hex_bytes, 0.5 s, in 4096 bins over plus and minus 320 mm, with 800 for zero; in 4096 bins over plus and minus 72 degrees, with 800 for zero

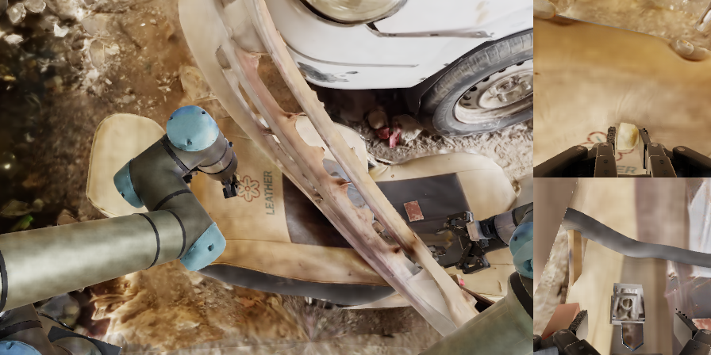R 464 980 263, -48 88 -2, -9 -2 100, 87. L -80 815 393, 14 97 18, -23 -15 96, 25. Camera 1259, 0 90 44, 100 0 0

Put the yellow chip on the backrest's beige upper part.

8027F78AA7F27FD81A0027FC80280080480280182C
